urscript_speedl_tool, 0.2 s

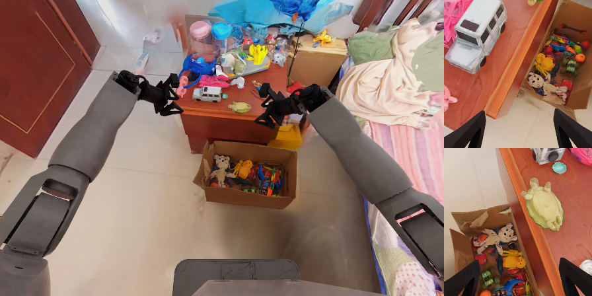R 145 659 502, -61 73 31, 42 -4 91, 74. L -167 660 544, 63 74 22, 30 3 -95, 64. Base. Camera 1244, 0 88 47, 100 0 0

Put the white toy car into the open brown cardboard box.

speedl(in_tool([0.089, -0.019, 0.083, 0.42, -0.08, -0.38]), a=5) # right
rq_move(40) # right
speedl(in_tool([0.054, -0.048, 0.049, -0.49, -0.06, 0.45]), a=5) # left
rq_move(71) # left
set_base([0.000, 0.000, 0.00])
